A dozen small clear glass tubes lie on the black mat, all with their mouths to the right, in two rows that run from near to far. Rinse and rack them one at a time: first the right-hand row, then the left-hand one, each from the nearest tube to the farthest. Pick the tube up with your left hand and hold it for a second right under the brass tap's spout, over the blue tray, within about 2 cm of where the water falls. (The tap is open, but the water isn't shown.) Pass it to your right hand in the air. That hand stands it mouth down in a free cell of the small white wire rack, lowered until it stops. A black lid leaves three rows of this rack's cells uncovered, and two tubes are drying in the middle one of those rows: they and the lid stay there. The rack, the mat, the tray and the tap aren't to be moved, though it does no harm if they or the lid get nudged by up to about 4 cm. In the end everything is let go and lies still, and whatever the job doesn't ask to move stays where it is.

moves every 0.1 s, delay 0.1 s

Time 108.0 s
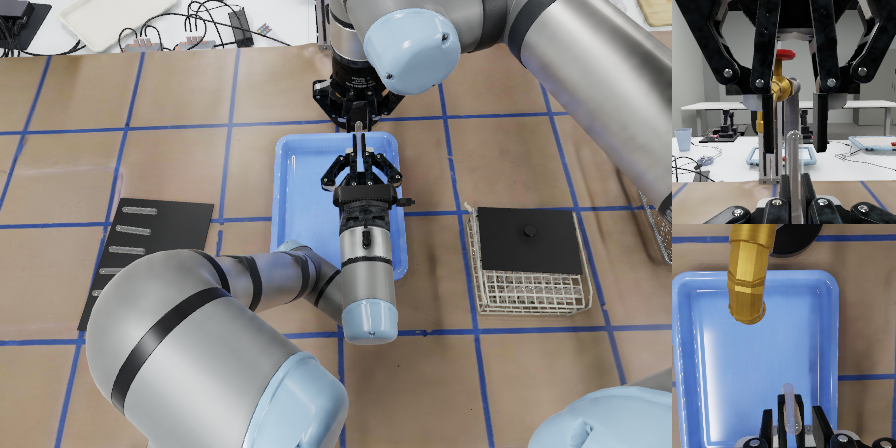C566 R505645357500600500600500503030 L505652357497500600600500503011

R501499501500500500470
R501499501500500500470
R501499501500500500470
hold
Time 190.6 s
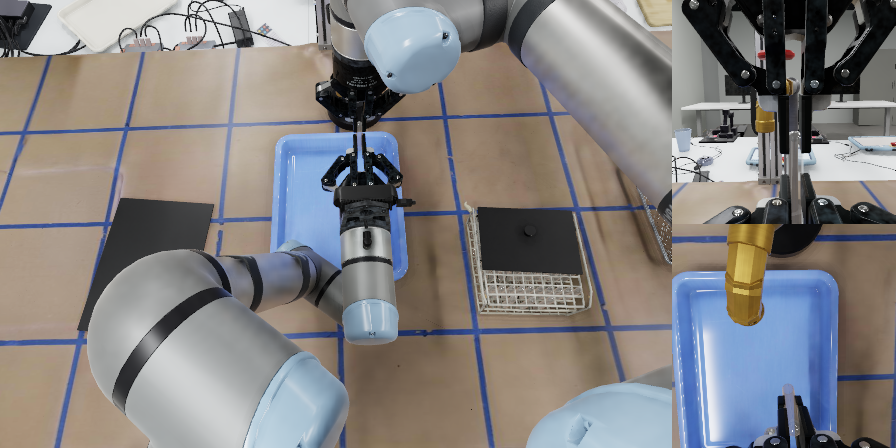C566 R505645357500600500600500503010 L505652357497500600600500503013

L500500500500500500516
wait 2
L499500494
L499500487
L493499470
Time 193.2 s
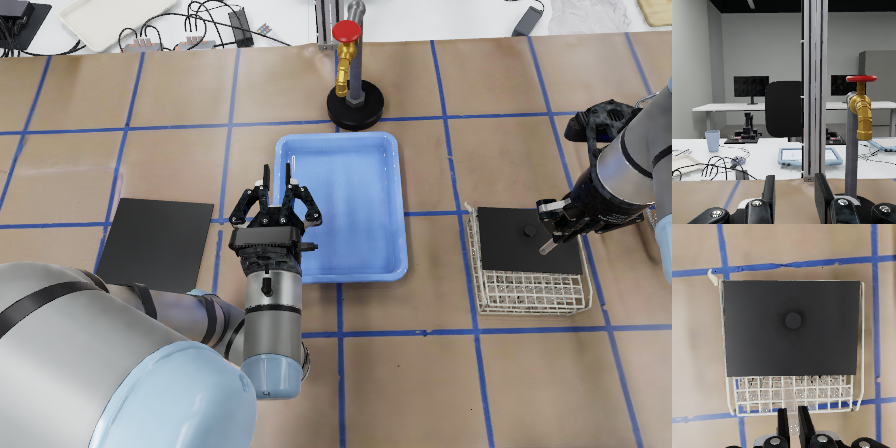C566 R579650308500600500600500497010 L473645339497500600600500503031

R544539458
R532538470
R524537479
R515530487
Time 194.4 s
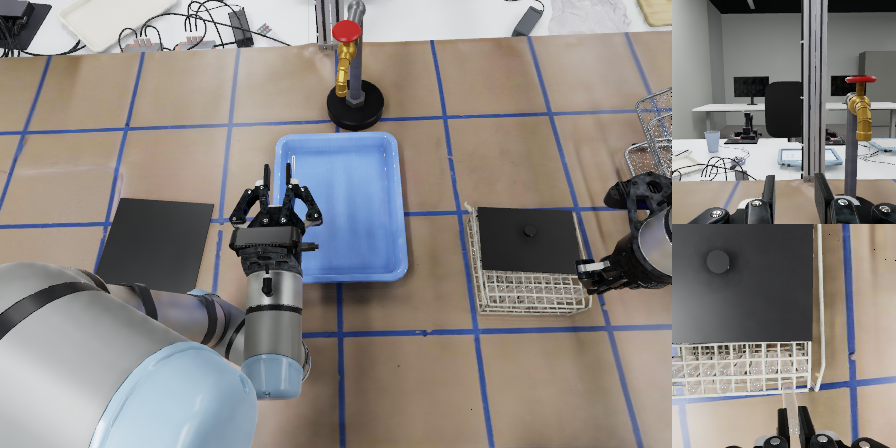C566 R593666295500600500600500496010 L473644339497500600600500503031

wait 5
R500502500
R500505500
R500507500
R500509500
R500509500
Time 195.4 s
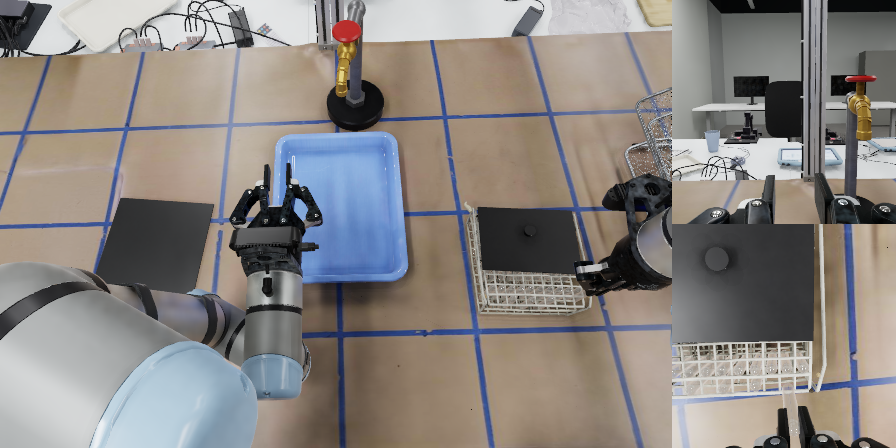C566 R593667295500600500600500496010 L473645339497500600600500503031

R500510500
R500509500
R500509500
R500508500
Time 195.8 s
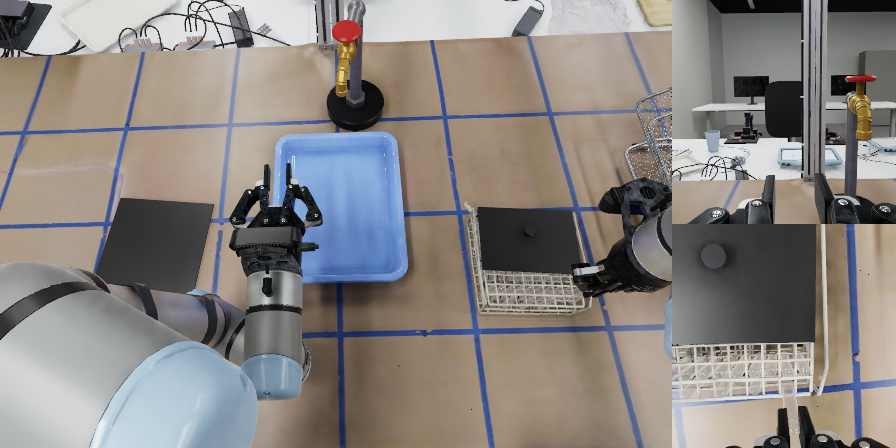C566 R593669295500600500600500496010 L473645339497500600600500503031

R500508500
R500505500
R500504500
hold
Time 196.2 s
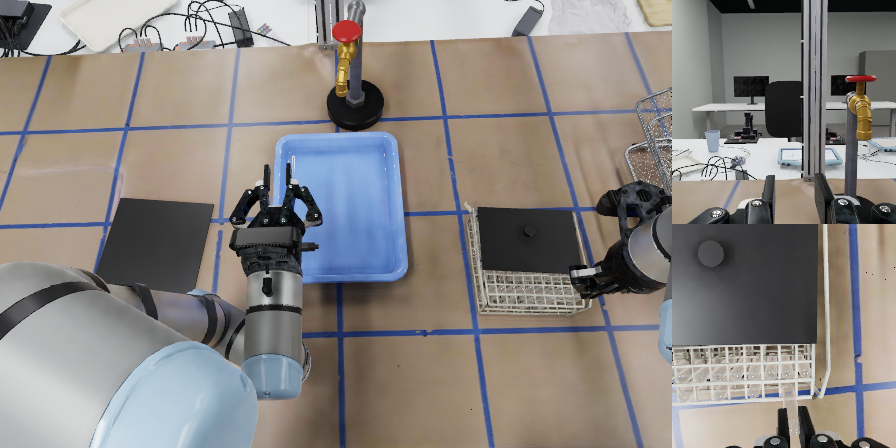C566 R593671295500600500600500496010 L473645339497500600600500503031

hold
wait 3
R500502500
R500504500
R500510500
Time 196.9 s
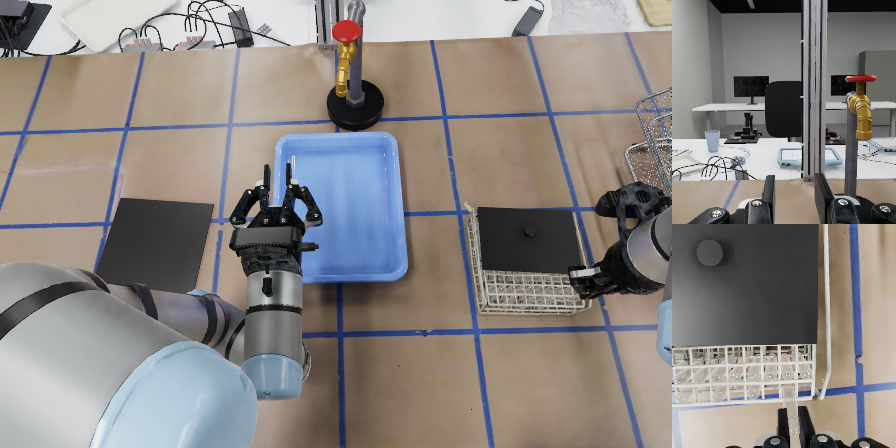C566 R593672295500600500600500496010 L473645339497500600600500503031

R500516500
R500520500
R500523500
R500523500
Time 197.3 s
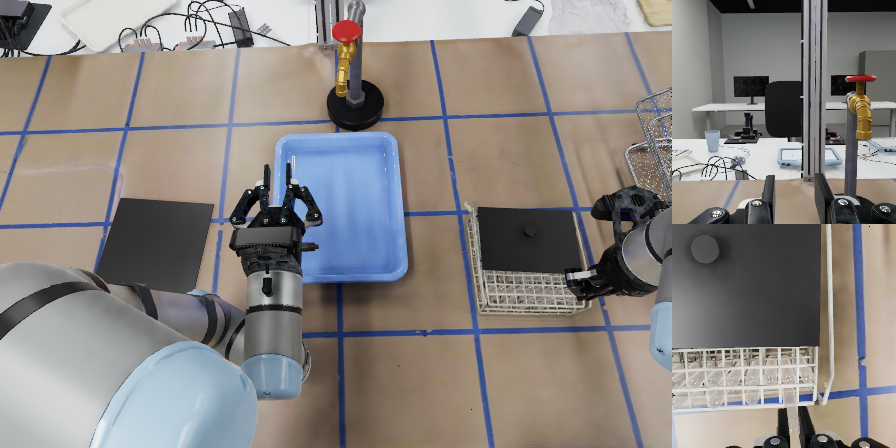C566 R594675295500600500600500496010 L473645339497500600600500503031

R500523500
R500521500
R500519500
R500515501
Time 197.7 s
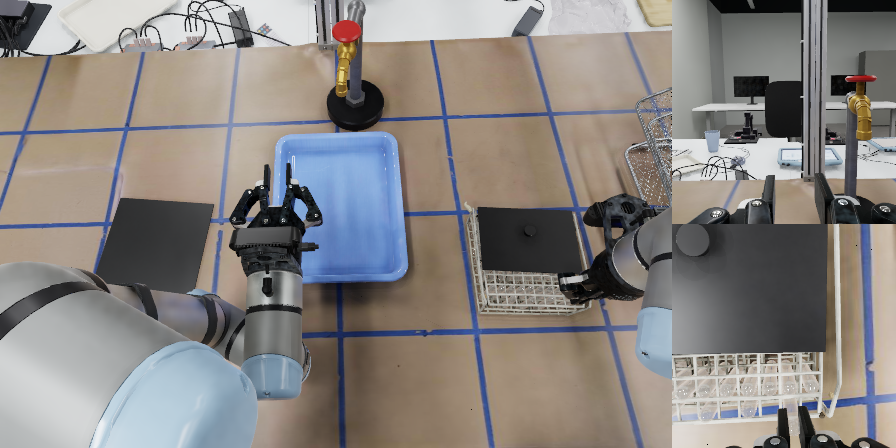C566 R594680295500600500600500496010 L473645339497500600600500503031

R500513501
R500509501
R500507500
R500504500
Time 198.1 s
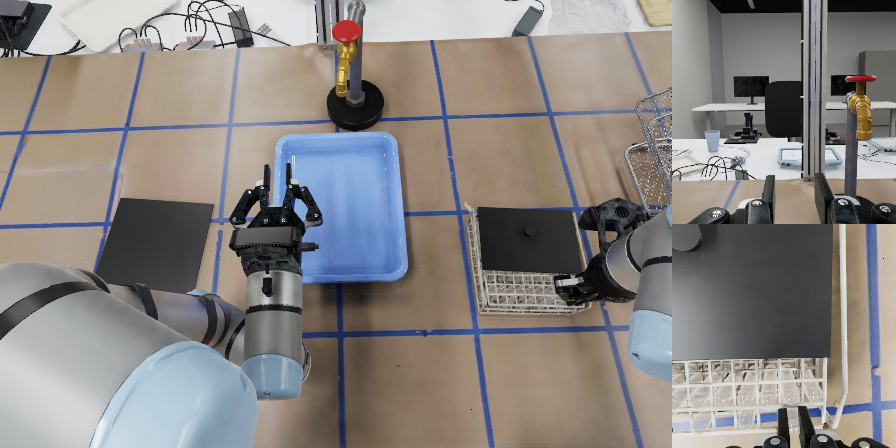C566 R594684295500600500600500496010 L473645339497500600600500503031

R500503500
hold
hold
hold
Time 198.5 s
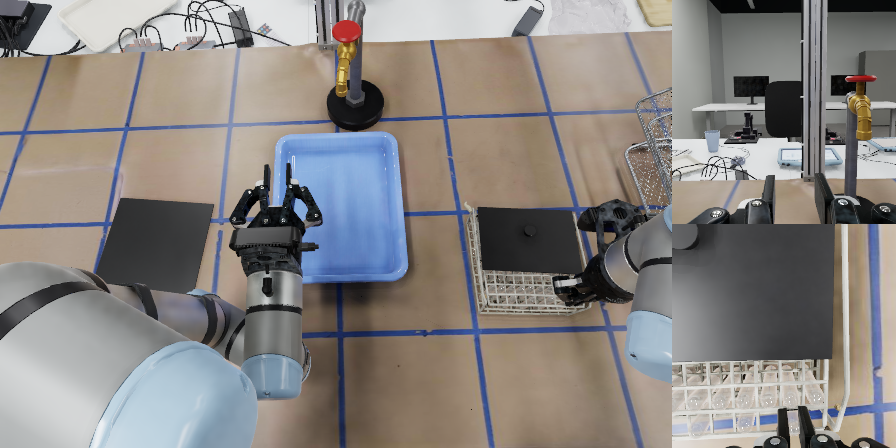C566 R594685295500600500600500496010 L473645339497500600600500503031

hold
hold
R500499500500500500520
R500499500500500500520
R500494500500500500520
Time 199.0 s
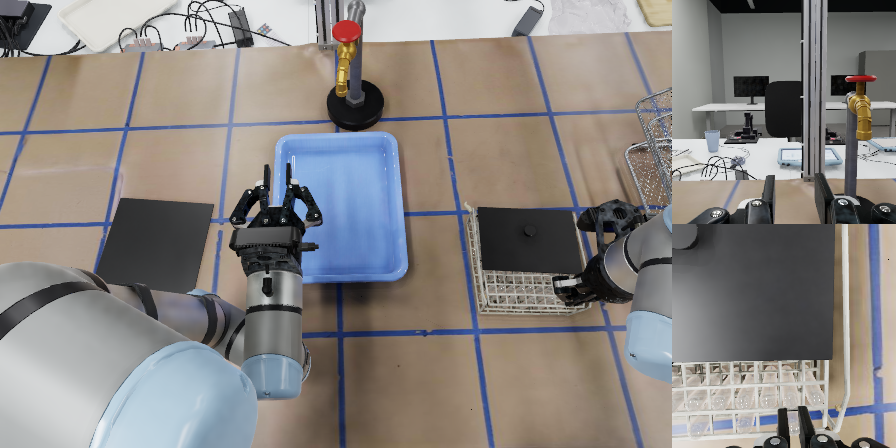C566 R594685295500600500600500496010 L473645339497500600600500503031

R500488500500500500520
R500471500500500500513
R500456501
R500443500
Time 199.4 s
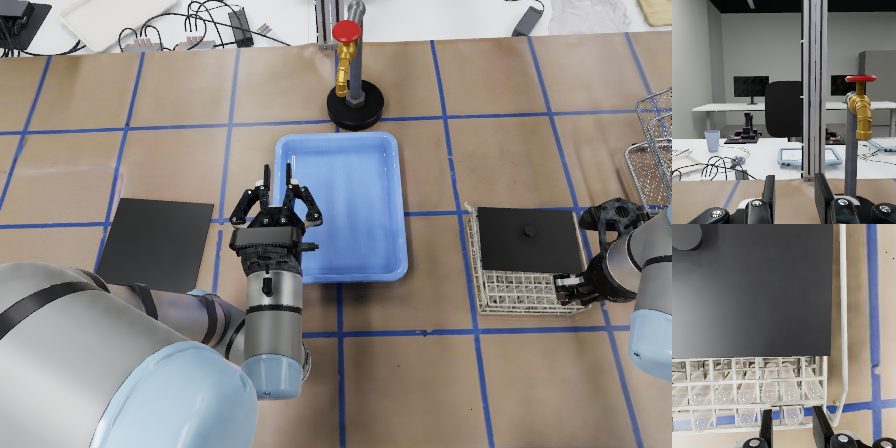C566 R593682295500600500600500496030 L473645339497500600600500503031

R500434500
R500436500
R500440500
R500453500
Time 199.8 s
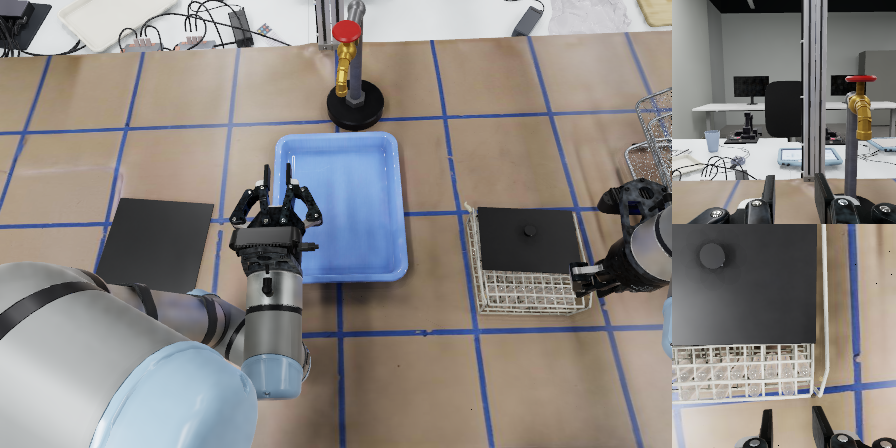C566 R593668295500600500600500496030 L473645339497500600600500503031

R500464500
R500477500
R500486500
R500492500
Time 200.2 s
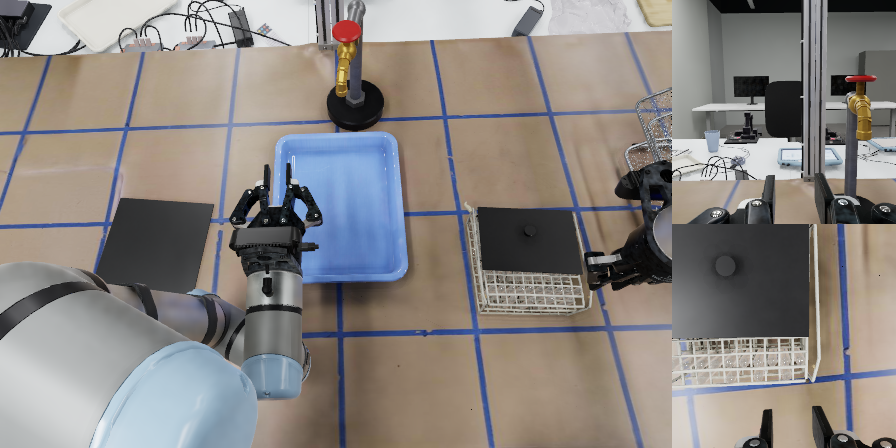C566 R593659295500600500600500496030 L473645339497500600600500503031

R500495500
R500497500
R500499500
hold
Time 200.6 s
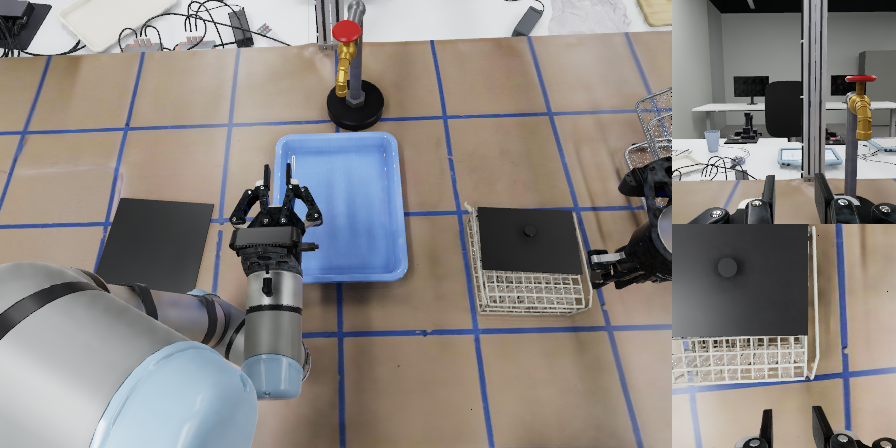C566 R593657295500600500600500496030 L473645339497500600600500503031

hold
hold
hold
hold
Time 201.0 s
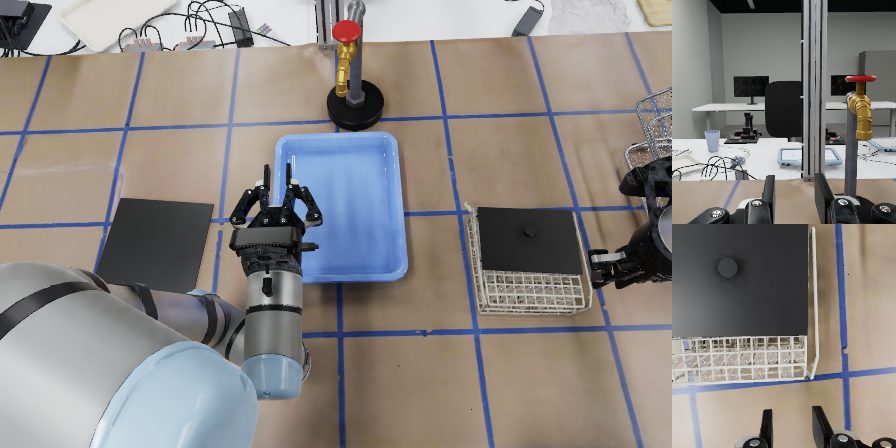C566 R593657295500600500600500496030 L473645339497500600600500503031

hold
hold
hold
hold
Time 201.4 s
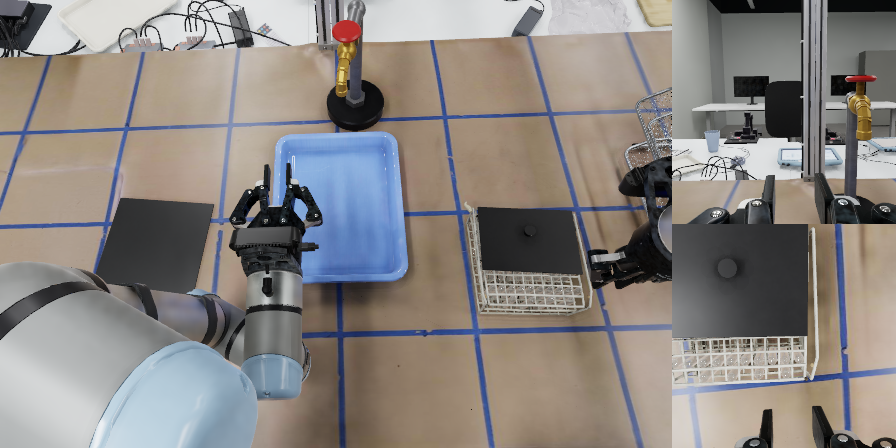C566 R593657295500600500600500496030 L473645339497500600600500503031

hold
hold
hold
hold
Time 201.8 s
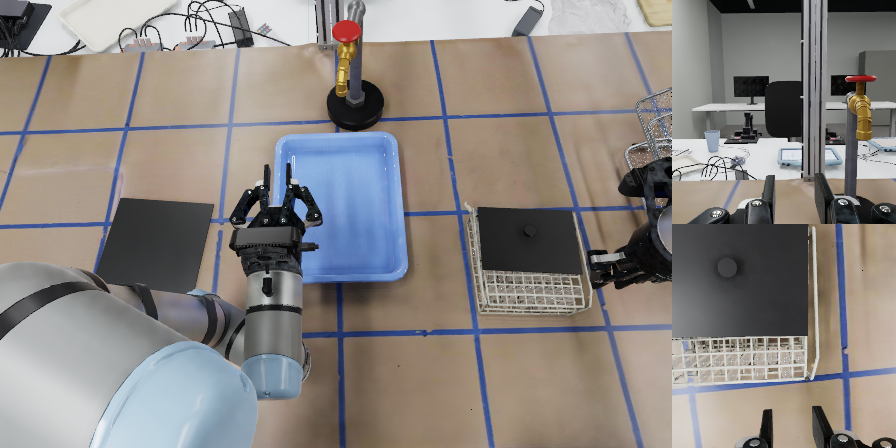C566 R593657295500600500600500496030 L473645339497500600600500503031

done
